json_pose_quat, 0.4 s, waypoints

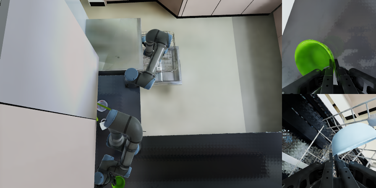R -119 -844 594, 80 -49 -35, -59 -50 -64, 5. L 153 552 929, -21 26 -94, 59 -73 -34, 6. Camera -76 141 2418, 0 -20 -98, -100 2 0
{"right": {"position": [-0.119, -0.844, 0.594], "rotation": [0.055, -0.653, 0.496, -0.569], "gripper": 0.005}, "left": {"position": [0.153, 0.552, 0.929], "rotation": [0.162, -0.928, -0.329, 0.058], "gripper": 0.006}}

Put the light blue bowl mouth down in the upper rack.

{"right": {"position": [-0.119, -0.846, 0.580], "gripper": 0.000}, "left": {"position": [0.153, 0.553, 0.929], "rotation": [0.162, -0.929, -0.329, 0.059], "gripper": 0.000}}
